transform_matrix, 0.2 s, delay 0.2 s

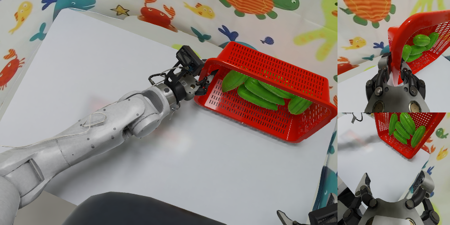R 307 -287 217, 68 53 -50, 62 -79 0, 121. L 560 21 179, 82 -53 -22, -53 -85 8, 11. Camera 197 8 1013, 24 9 -97, 36 -93 0
right matrix: 0.397 0.618 0.678 0.307 0.312 -0.786 0.534 -0.287 0.863 0.000 -0.505 0.217; gripper: 0.121
left matrix: 0.229 -0.528 0.818 0.560 -0.048 -0.845 -0.532 0.021 0.972 0.082 -0.219 0.179; gripper: 0.011

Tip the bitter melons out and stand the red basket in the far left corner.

right matrix: 0.397 0.619 0.677 0.307 0.314 -0.785 0.533 -0.287 0.862 0.001 -0.507 0.217
left matrix: 0.131 -0.532 0.836 0.555 -0.042 -0.846 -0.532 0.022 0.990 0.035 -0.133 0.181; gripper: 0.000
